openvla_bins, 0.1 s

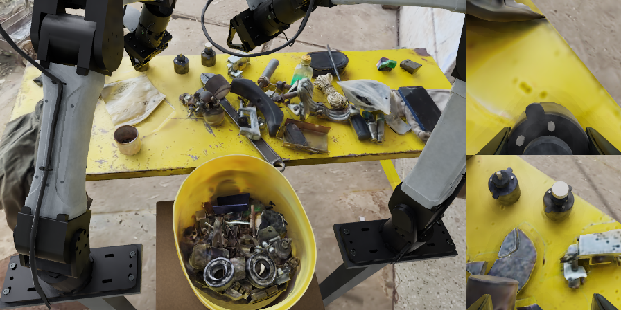R 16 -246 684, -52 5 85, 70 -54 46, 51. L -227 -237 810, -43 31 85, 54 -66 52, 38. Camera 567, 6 -57 -82

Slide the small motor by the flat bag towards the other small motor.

128 128 128 128 128 128 135 132 126 127 128 128 128 0
